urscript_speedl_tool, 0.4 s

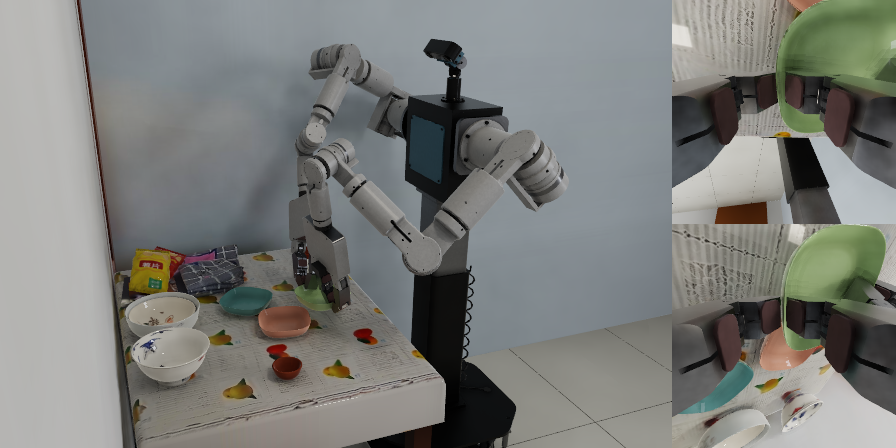R -80 811 1660, 4 85 -53, 52 -47 -71, 16. L -2 817 1564, 11 96 27, -51 -18 84, 16. Camera 881, 0 34 94, 100 0 0

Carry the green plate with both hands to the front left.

speedl(in_tool([0.041, 0.016, 0.028, -0.03, -0.03, -0.01]), a=5) # right
rq_move(217) # right
speedl(in_tool([-0.025, -0.034, 0.024, 0.05, -0.02, 0.02]), a=5) # left
rq_move(216) # left
